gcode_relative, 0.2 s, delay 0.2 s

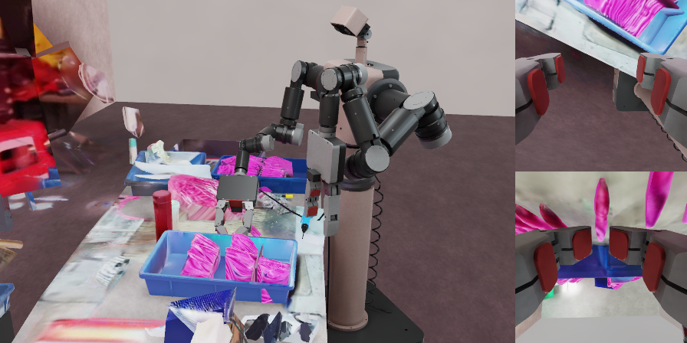R 509 74 16, 38 76 -53, -89 46 2, 15. L 343 412 202, 1 -3 -100, -2 -100 3, 106. Camera 996 1677 874, -32 -88 -34, -94 34 0

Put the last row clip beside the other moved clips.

T1 G91 G1 X-0.2 Y-0.1 Z3.2 A0.0 B0.0 C0.0 S14.1
T2 G91 G1 X0.0 Y0.0 Z0.0 A0.0 B0.0 C0.0 S106.0
